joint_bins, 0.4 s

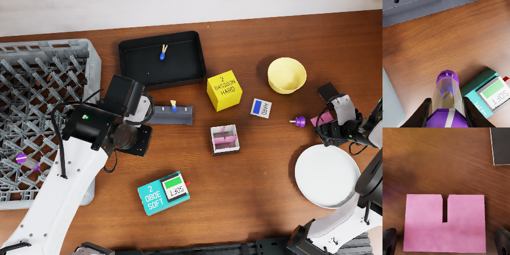R joints -39 110 57 -19 -29 -54, 343 -420 14, 51 20 -83, 36 -93 -1, 81. L joints -23 83 79 -71 -2 -3, 277 131 207, 25 -8 -97, -34 -94 -1, 26. Camera 21 11 915, 36 -2 -93, -8 -100 -1

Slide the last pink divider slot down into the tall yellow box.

128 128 128 128 127 128 168 128 128 128 128 128 128 0
